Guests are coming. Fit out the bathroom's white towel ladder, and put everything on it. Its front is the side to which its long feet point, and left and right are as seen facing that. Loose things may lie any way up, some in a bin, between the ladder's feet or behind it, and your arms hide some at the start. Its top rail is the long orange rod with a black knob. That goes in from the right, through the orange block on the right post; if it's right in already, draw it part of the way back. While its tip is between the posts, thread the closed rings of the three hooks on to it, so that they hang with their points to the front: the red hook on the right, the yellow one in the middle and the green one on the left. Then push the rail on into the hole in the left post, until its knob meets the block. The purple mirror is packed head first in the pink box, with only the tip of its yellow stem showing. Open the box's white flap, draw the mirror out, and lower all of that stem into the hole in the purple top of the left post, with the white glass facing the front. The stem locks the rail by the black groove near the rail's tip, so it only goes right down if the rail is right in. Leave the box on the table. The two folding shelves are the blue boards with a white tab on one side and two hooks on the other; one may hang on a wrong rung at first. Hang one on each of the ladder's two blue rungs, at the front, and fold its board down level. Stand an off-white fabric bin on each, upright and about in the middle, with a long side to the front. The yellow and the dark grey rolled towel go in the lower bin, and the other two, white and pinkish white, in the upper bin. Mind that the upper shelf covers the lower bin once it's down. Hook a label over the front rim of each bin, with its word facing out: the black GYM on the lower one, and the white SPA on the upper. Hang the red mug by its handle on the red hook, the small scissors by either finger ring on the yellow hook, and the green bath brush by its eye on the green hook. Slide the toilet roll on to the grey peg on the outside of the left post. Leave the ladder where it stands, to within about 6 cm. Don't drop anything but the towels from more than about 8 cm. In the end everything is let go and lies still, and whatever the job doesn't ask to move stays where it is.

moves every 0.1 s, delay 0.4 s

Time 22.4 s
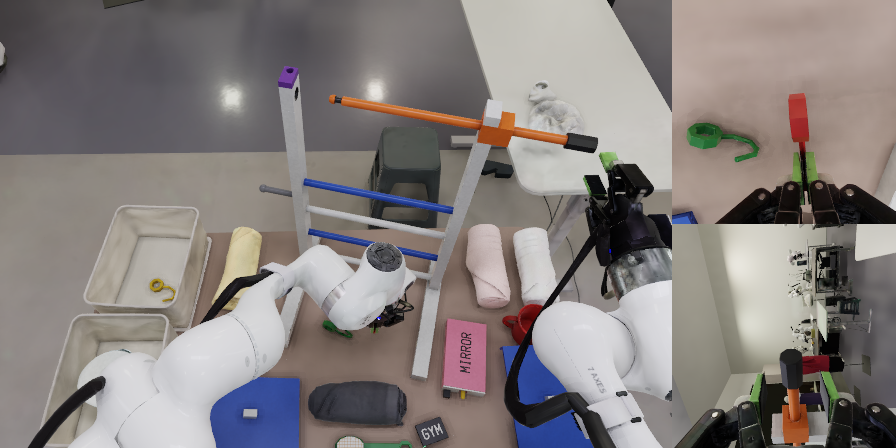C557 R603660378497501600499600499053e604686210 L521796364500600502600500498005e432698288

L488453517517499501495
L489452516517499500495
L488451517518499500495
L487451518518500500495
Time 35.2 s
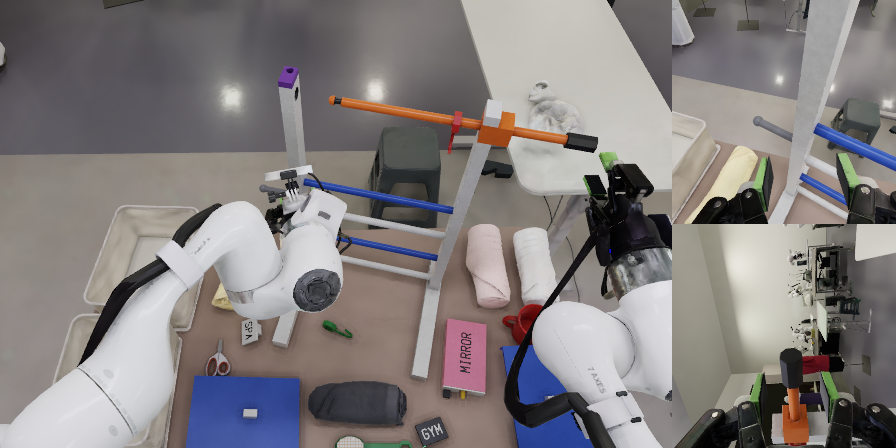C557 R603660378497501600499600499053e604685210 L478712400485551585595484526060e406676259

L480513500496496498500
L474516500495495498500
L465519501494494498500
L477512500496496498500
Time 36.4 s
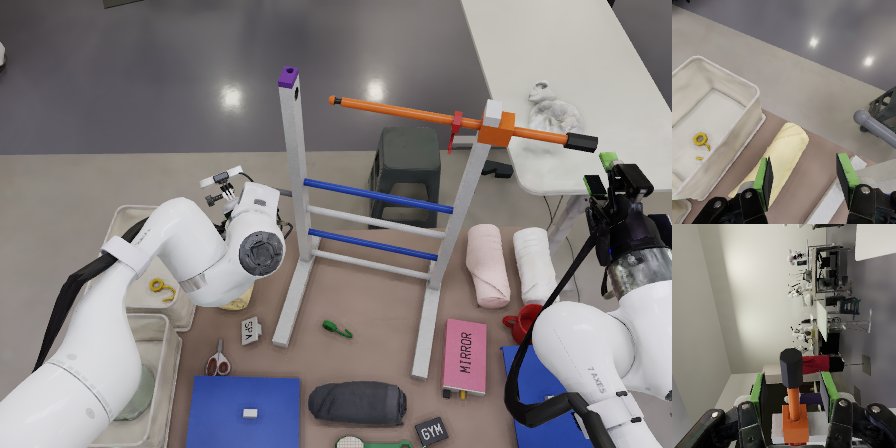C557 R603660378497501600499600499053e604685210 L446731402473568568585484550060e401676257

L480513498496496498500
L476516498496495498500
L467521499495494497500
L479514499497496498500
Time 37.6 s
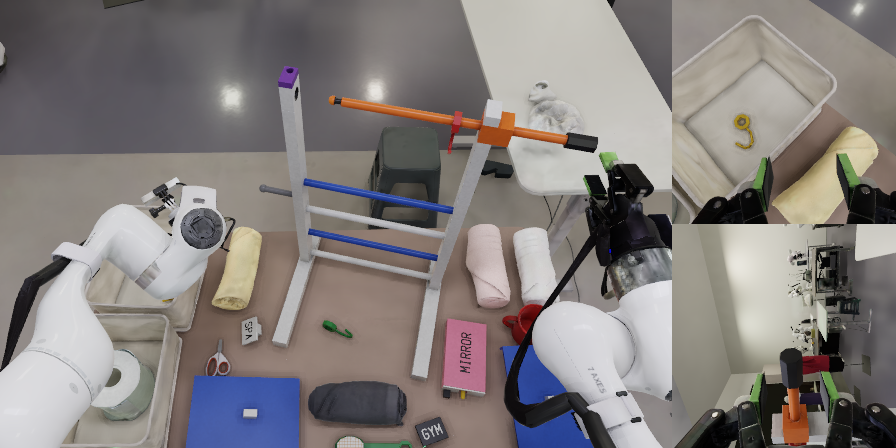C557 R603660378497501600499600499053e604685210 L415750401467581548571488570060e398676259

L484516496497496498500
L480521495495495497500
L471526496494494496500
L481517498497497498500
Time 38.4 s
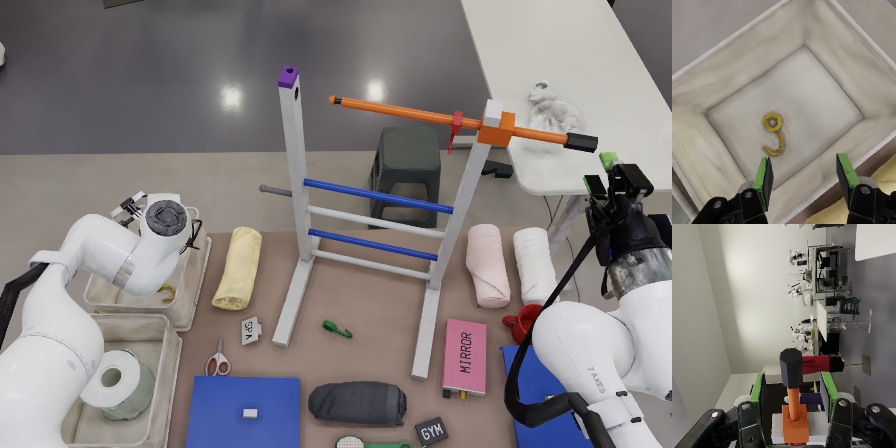C557 R603660378497501600499600499053e604685210 L396766399467588533559492580060e397677264

L494517496497497498500
L497517495497497498500
L495519496497498498500
L497514497498498499500
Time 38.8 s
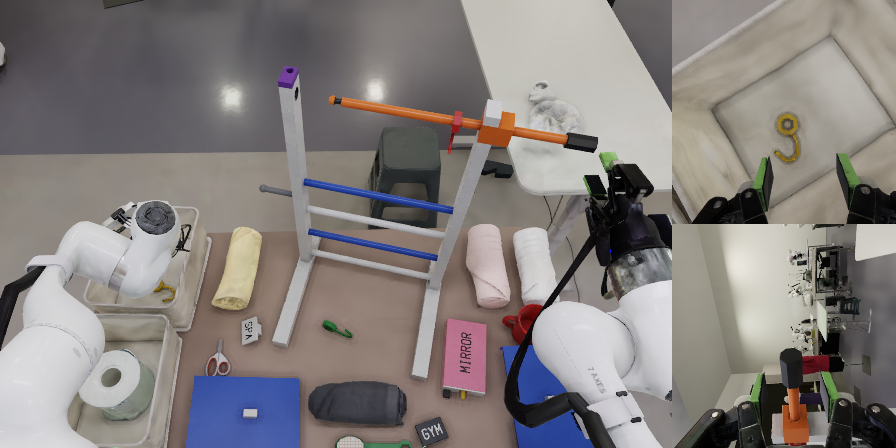C557 R603660378497501600499600499053e604685210 L390776397467591525553496584060e398678268

L498510496
L498508497498498499500
L498508497
L497508498
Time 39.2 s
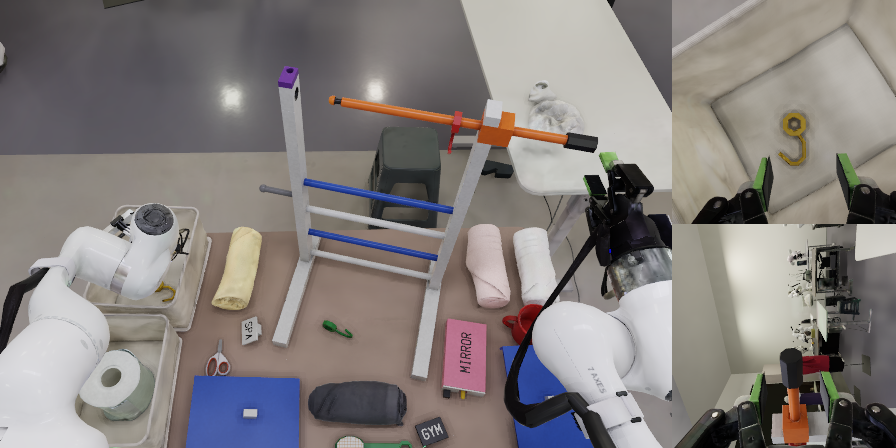C557 R603660378497501600499600499053e604685210 L388782396469593520550498586060e398679271

L498507498499499499500
L498508497
L498506498
L499503499
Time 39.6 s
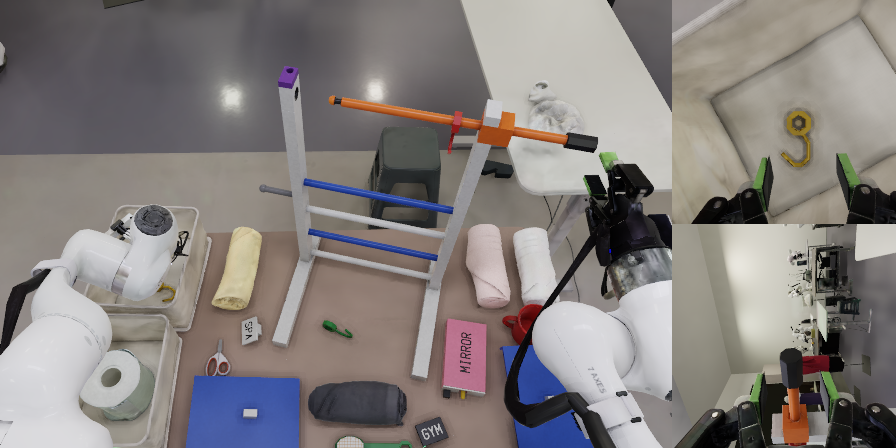C557 R603660378497501600499600499053e604685210 L387786395469593518549499587060e399680273

hold
hold
hold
hold
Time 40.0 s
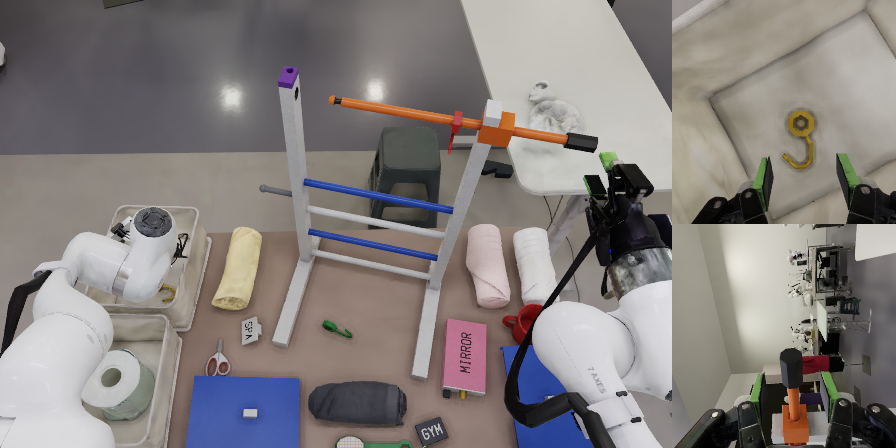C557 R603660378497501600499600499053e604685210 L387788394470594517548500588060e399680274

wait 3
L496513502499501500500
L492526505499503500500
L493522505
L495518505500503500500
L495514503500503500500
L493520504500503500500
L495514504
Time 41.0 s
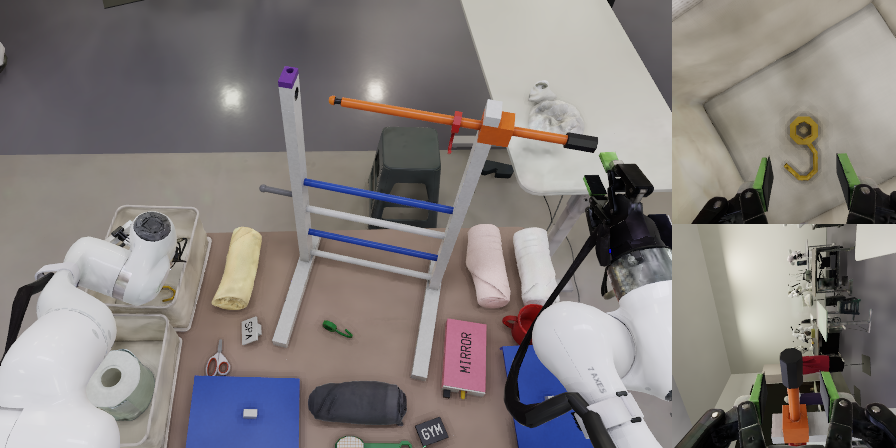C557 R603660378497501600499600499053e604685210 L385795395470594517550500587060e400681277

L498508503
L498507502
L497511502500501500500
L497509503
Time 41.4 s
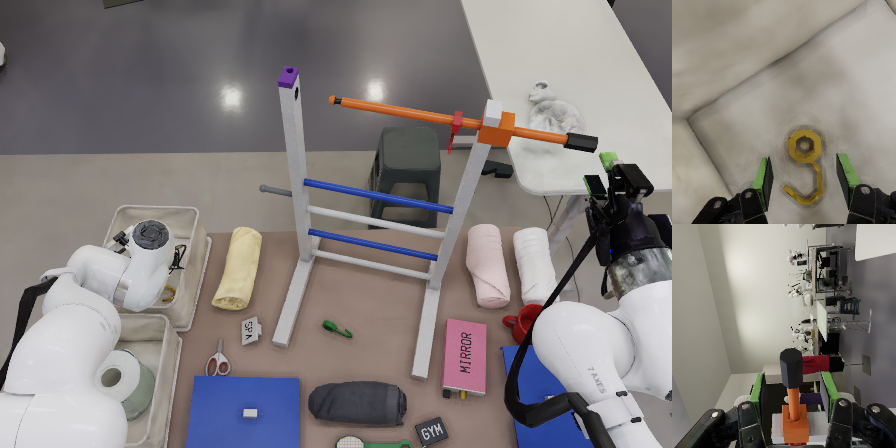C557 R603660378497501600499600499053e604685210 L382802396471594518553500585060e400683281

L498504502
L498504502
L499506502
L498508502
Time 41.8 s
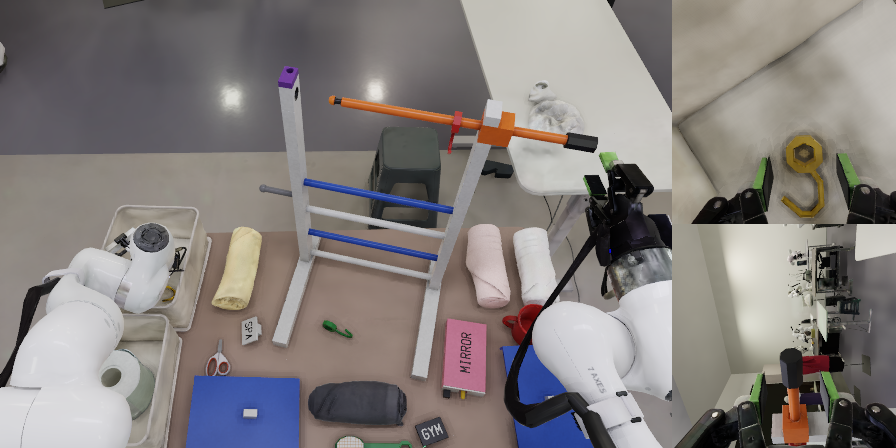C557 R603660378497501600499600499053e604685210 L381805397471594518554500584060e401684283

L498507503
L498503502
hold
L500500501499501500460
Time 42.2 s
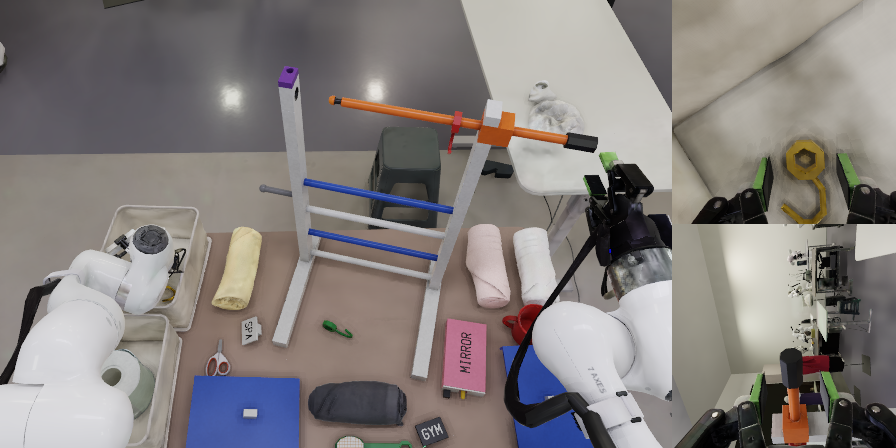C557 R603660378497501600499600499053e604685210 L381807397471594518554500584060e401685284

L500500501499501500460
L500500500500500500460
L500500500500500500460
L501502499500500500461
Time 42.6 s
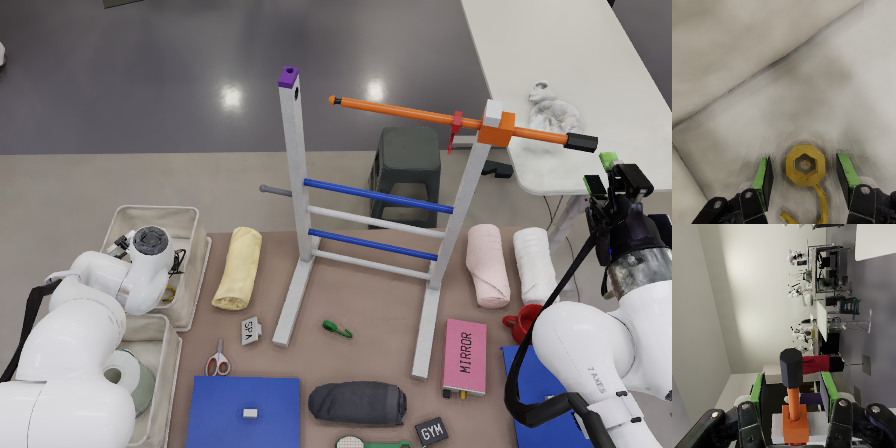C557 R603660378497501600499600499053e604685210 L380808397471594518554500584060e401686285

L501502499500500500466
L501502499500500500467
L501502499500500500467
L501502499
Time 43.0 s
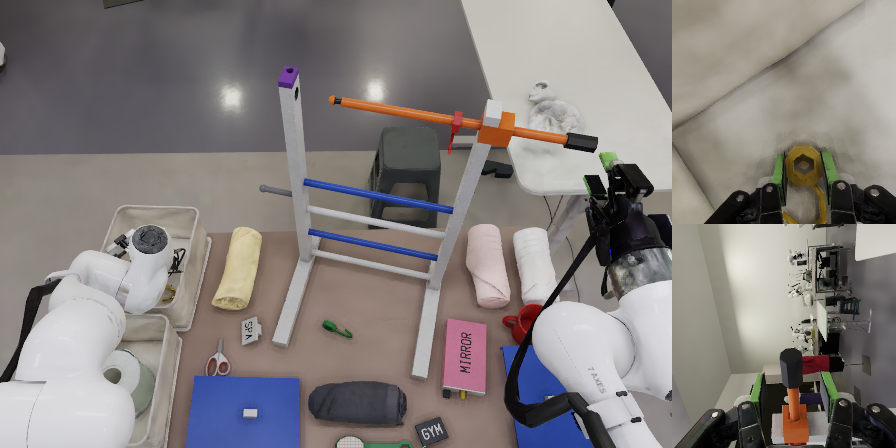C557 R603660378497501600499600499053e604685210 L380808398471594518555500584034e401686285

L501502499
L501502499
L501502499
L501502499
L501502499
L501502499
L501502499
L501502499
L501502499
L501502499
L501502499
R490499498501499492479 L501487500
R480498496502497484479 L500472500
R485499496501498490481 L500474500
R489500496501498491492 L499475496499499499490
R485499496502497486500 L500476495500497498490
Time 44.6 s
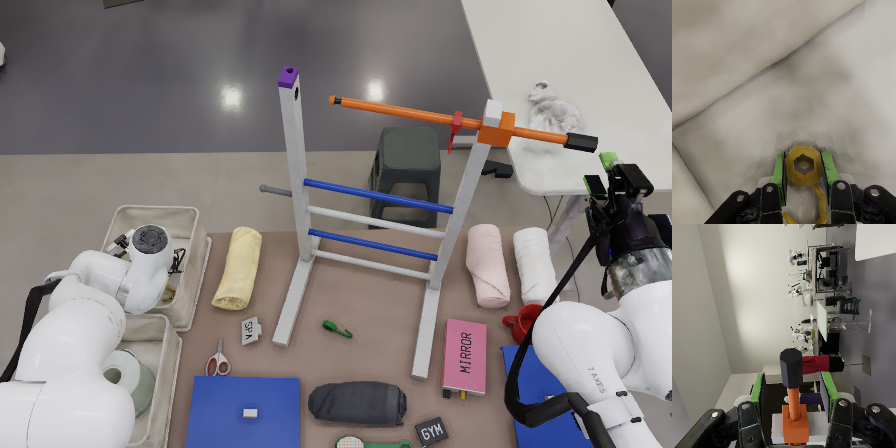C557 R602660378496501600502600499052e604686210 L380807398471594518555500584034e401685285

R484499496502497489500 L500472496500497498490
R489499496501498491500 L500470491499495496490
R489499496501498489500 L502473489499492494490
R484498495501497488500 L502466487499491493490
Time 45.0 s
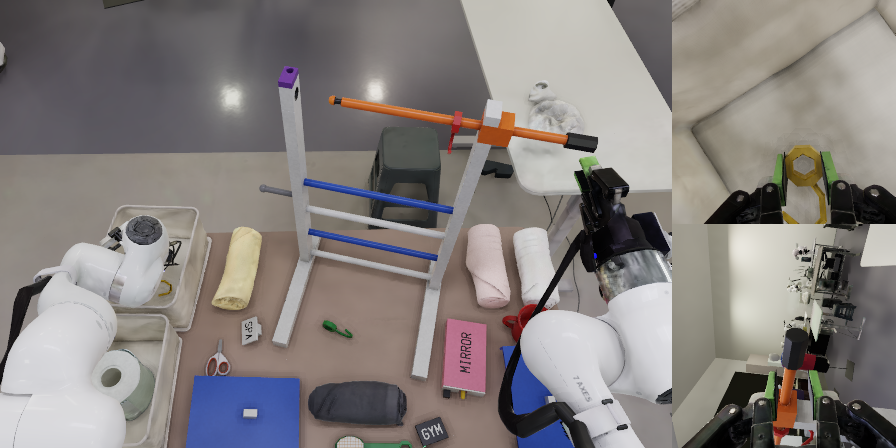C557 R596659377493500600521598502032e605686209 L380798397472594518553500585034e399683280

R491500497501498493500 L500475490499495496490
R491500497501498493500 L504480491499495496490
R488499497502498490500 L509478490499492495490
R484499495502497488500 L511465485499491493490
